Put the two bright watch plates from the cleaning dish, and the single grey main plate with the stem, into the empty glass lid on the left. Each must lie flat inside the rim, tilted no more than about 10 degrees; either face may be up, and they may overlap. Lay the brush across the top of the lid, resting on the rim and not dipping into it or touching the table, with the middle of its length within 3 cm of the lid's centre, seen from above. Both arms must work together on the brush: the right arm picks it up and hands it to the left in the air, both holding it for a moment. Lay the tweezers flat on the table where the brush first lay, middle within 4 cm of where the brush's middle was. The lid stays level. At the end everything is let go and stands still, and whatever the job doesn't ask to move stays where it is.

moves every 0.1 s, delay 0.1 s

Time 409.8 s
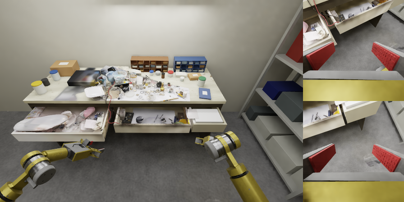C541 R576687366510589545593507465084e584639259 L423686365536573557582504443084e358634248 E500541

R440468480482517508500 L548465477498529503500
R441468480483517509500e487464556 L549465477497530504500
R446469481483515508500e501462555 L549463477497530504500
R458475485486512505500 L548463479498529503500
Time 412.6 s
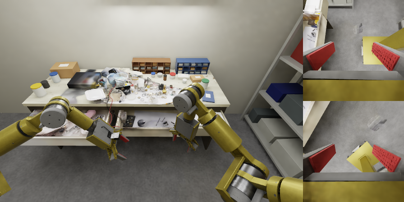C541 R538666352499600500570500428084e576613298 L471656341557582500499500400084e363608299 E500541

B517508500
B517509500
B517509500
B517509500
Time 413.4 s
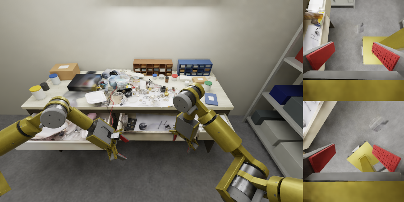C541 R538666352499600500569500428084e576612297 L471656341557582499498500400084e363608299 E500541

B518509500
B517509500
B517509500
B517508500
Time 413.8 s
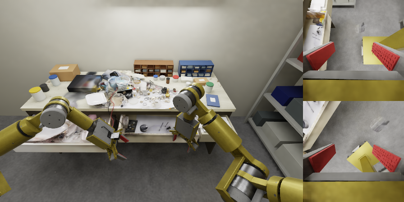C541 R540668353499600500571500429084e579615299 L474658341557582500500500400084e366610298 E500541

B517508500
B517509500
B517509500
B517509500
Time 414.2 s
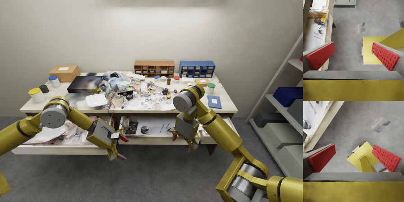C541 R538666353499600500570500428084e577613299 L472657342557582500499500400084e364608299 E500541

B517509500
B518509500
B518509500
B518509500
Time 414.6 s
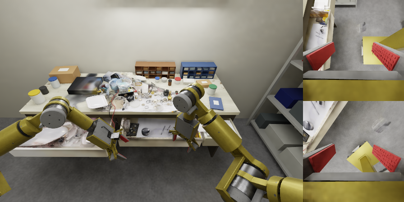C541 R537663356499600500570500428084e575609301 L471653345557582500499500400084e363604303 E500541

B517509500
B517508500
B517508500
B517508500
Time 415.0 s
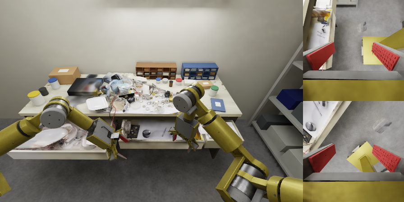C541 R537666355499600500569500428084e575613300 L471657343557582499498500400084e363608302 E500541

B517509500
B517509500
B517509500
B517509500
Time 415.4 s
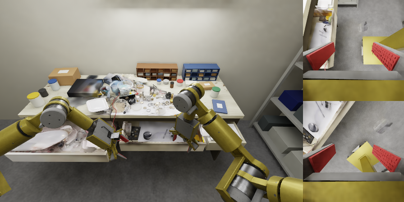C542 R540672350499600500570500428084e578618295 L473662338557582500499500400084e365613296 E500541

B517509500
B518509500
B518509500
B518509500
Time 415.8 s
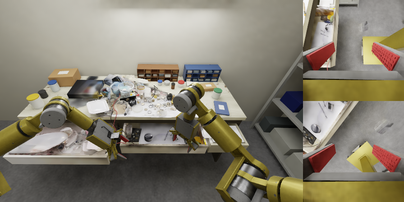C541 R537665353499600500570500429084e576612298 L471655341557582500499500400084e363607298 E500541

B517509500
B517509500
B517508500
B517508500
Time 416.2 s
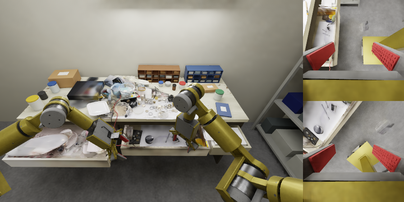C541 R537664352499600500570500429084e576610298 L471654340557582500500500400084e363606297 E500541

B517508500
B517509500
B517509500
B517509500
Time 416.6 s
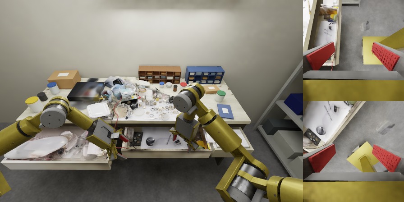C541 R540668352499600500570500428084e578615298 L473658341557582500499500400084e365610298 E500541

B518509500
B518509500
B518509500
B517509500
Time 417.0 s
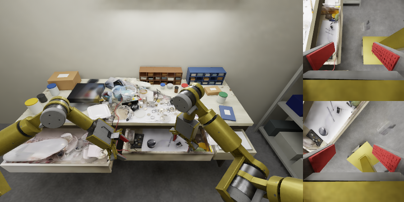C541 R543668349499600500571500429084e582615295 L477659337557582500500500400084e369610293 E500541

B517509500
B517509500
B517509500
B517509500
